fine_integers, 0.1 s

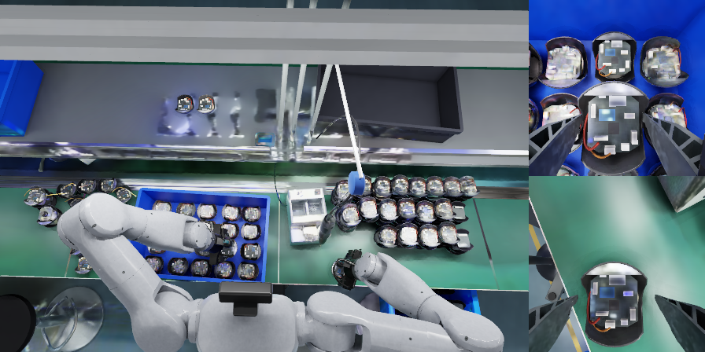R 153 -325 34, 8 19 -98, 93 -36 0, 79. L 217 114 73, -1 -36 -93, -100 4 0, 64. Camera 71 -45 1254, 35 2 -94, 2 -100 -1
15263,-32509,3407,-24912,-17009,-2640,7929,21749,11381,7250,19823,-20541,3690,6425

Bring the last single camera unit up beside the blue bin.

15113,-32573,2188,-24902,-17025,-2563,7722,21744,11381,7250,19825,-20537,3704,5016
